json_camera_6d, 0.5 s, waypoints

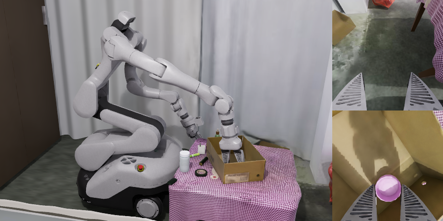R 337 286 1665, 19 95 26, 86 -3 -51, 67. L 245 248 2301, 49 85 19, -25 35 -90, 119. Base. Camera 878, 0 -94 -34
{"right": {"position": [0.337, 0.286, 1.665], "rotation": [0.476, -0.322, 0.818, 0.858, -0.034, -0.513], "gripper": 0.067}, "left": {"position": [0.245, 0.248, 2.301], "rotation": [0.834, -0.395, -0.385, -0.251, 0.350, -0.903], "gripper": 0.119}, "base": [0.000, 0.000, 0.000]}

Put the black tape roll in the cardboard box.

{"right": {"position": [0.339, 0.287, 1.670], "rotation": [0.470, -0.319, 0.823, 0.862, -0.036, -0.506], "gripper": 0.082}, "left": {"position": [0.245, 0.248, 2.300], "rotation": [0.834, -0.395, -0.385, -0.251, 0.350, -0.903], "gripper": 0.119}, "base": [0.000, 0.000, 0.001]}
